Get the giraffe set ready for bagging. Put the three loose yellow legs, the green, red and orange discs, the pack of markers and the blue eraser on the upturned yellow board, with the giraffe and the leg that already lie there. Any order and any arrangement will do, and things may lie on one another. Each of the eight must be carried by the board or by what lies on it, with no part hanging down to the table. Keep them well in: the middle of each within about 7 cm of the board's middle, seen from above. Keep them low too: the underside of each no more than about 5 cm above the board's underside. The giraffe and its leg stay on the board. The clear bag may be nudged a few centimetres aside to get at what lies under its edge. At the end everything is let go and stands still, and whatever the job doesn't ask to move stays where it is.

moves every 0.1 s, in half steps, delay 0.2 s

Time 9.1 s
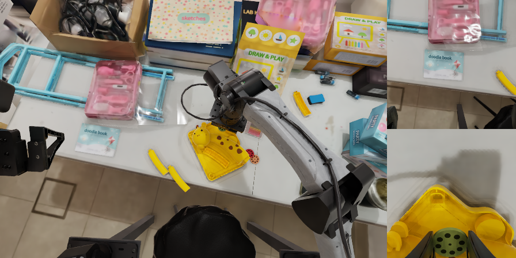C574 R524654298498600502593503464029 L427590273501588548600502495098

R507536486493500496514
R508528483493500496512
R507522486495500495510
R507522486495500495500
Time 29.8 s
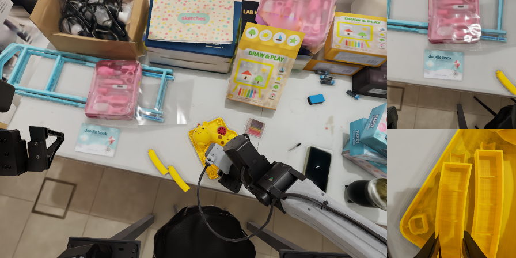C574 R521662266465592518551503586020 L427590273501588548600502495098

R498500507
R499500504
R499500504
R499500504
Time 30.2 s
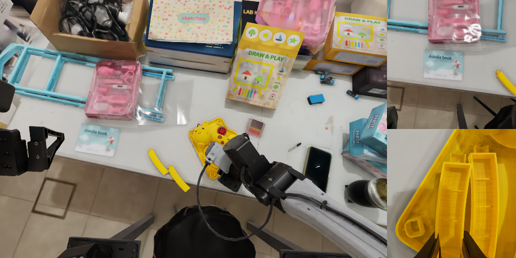C574 R520662266465592520552502585020 L427590273501588548600502495098

R499500504
hold
R499498504
R499494502500500498514
R499490502500500498510
R498488500500498500508
R491478504
R480462511501498506500
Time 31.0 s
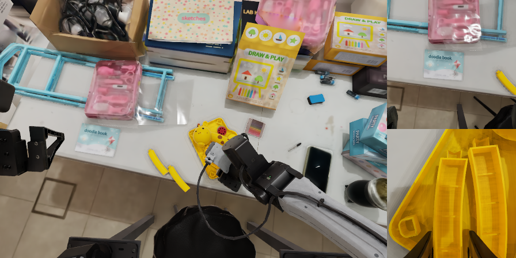C574 R522663266468593519553501585030 L427590273501588548600502495098

R474446519501498506500
R471420522504498507500
R473404517504498507500
R502406531500508506540
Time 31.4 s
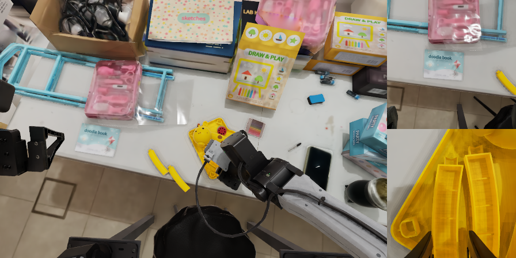C574 R521660268469593519553501585030 L427590273501588548600502495098

R526408547496520507540
R550428566487550507534
R564448574481576505517
R563470569478592502508
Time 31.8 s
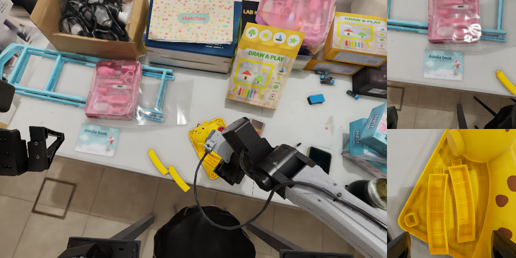C574 R523650272473595517558502581073 L427590273501588548600502495098

R561484563477600498500
R561482563481604497500
R562478565486608495500
R567480568492612494500
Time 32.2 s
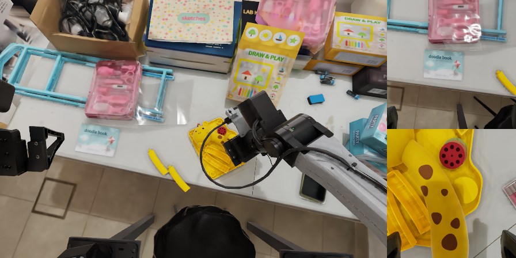C574 R534648283484598514588507547085 L427590273501588548600502495098

R572482571496614493500
R568506565500600494500
R562526558502588493500
R541538533501558498500
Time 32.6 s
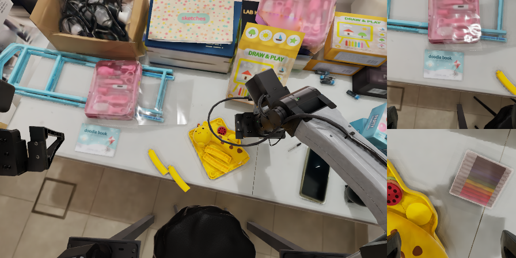C574 R545648294498599512600502494085 L427590273501588548600502495098

R521540517502534500500
R506518509505516503500
R509510494500508500500
R508504490
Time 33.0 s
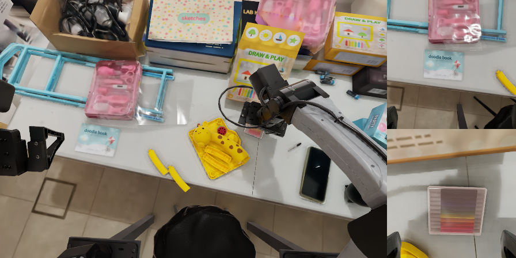C574 R551655300504599513594500466085 L427590273501588548600502495098

R506500492
R506500492
R506500492
R504500493
